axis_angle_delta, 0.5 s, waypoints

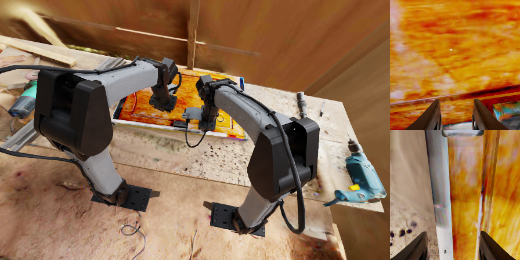R 339 -36 80, 4 2 -100, 100 6 4, 45. L 381 155 81, 11 -2 -99, -7 -100 1, 29. Camera 49 1 601, 45 1 -90, 18 -98 9

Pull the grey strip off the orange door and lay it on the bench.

right position: -0.9 -0.1 -1.2; rotation: -0.40 0.87 0.29 2.7; gripper: 4.5
left position: -0.4 -0.1 -0.8; rotation: -0.05 1.00 0.00 1.8; gripper: 2.8
